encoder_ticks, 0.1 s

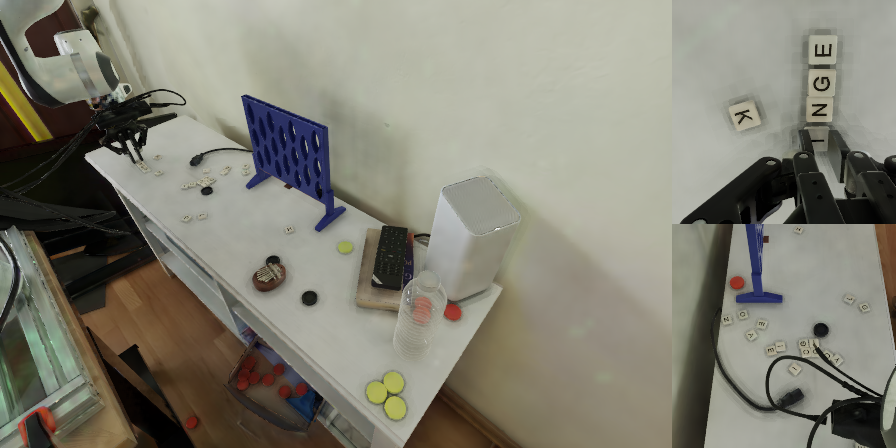R joints 34 59 17 -99 -36 151 -13, 379 491 17, 0 1 -100, -100 1 0, 17. Camera 186 -575 569, 50 52 -69, 70 -71 -3
2438,2714,2238,923,1644,3764,1900,17

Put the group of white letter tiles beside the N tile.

2436,2710,2240,917,1644,3763,1898,0
